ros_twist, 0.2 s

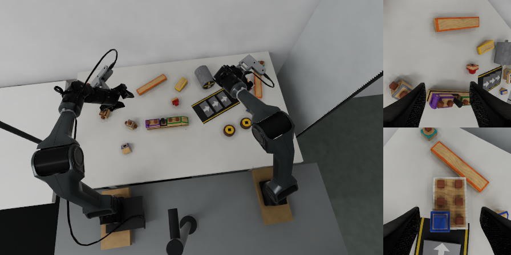R 467 -259 103, 27 -43 -86, -84 -54 0, 81. L 406 237 144, 30 -47 -83, 33 -77 55, 60. Camera -46 -5 908, 37 -2 -93, -9 -100 -2

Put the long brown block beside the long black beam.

right_twist: {linear: {x: 0.000, y: 0.000, z: 0.000}, angular: {x: 0.00, y: 0.00, z: 0.00}}
right_gripper: {position: 0.081}
left_twist: {linear: {x: 0.013, y: 0.097, z: -0.057}, angular: {x: 0.46, y: -0.16, z: -0.42}}
left_gripper: {position: 0.053}
